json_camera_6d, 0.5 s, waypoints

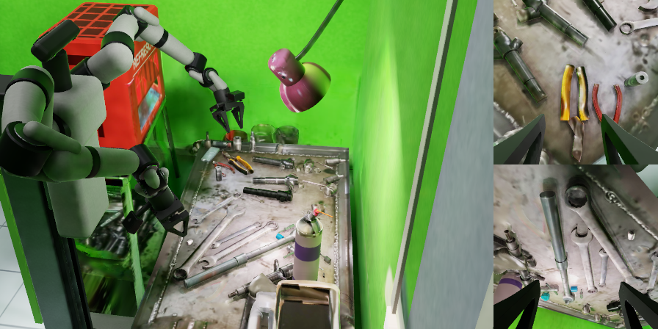R -176 153 1442, 30 70 65, -51 -46 73, 68. L -42 -126 1941, 34 94 0, -83 30 -47, 49. Camera 1077, 0 -84 -54
{"right": {"position": [-0.176, 0.153, 1.442], "rotation": [-0.807, 0.547, -0.220, -0.510, -0.461, 0.726], "gripper": 0.068}, "left": {"position": [-0.042, -0.126, 1.941], "rotation": [0.445, -0.158, -0.881, -0.828, 0.302, -0.472], "gripper": 0.049}}

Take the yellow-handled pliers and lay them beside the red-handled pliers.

{"right": {"position": [-0.176, 0.153, 1.442], "rotation": [-0.807, 0.547, -0.222, -0.511, -0.460, 0.726], "gripper": 0.070}, "left": {"position": [-0.042, -0.129, 1.938], "rotation": [0.446, -0.158, -0.881, -0.828, 0.300, -0.473], "gripper": 0.050}}
